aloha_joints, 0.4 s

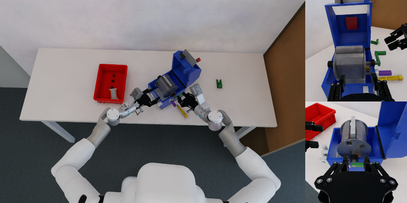R joints 36 45 -45 -103 58 36 -5, 547 -95 173, 69 52 -49, 59 -81 -3, 29. L joints -34 39 52 -83 -47 1 -18, 558 46 154, 62 -76 -21, -78 -63 0, 55. Camera 30 42 1267, 40 1 -92, 5 -100 1
[-0.599, 0.673, 0.899, -1.441, -0.816, 0.020, -0.308, 0.75, 0.626, 0.781, -0.791, -1.790, 1.005, 0.631, -0.089, 0.40]

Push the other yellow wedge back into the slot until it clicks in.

[-0.599, 0.673, 0.899, -1.441, -0.816, 0.020, -0.308, 0.77, 0.350, 1.009, -0.784, -1.878, 0.954, 0.358, -0.030, 0.42]
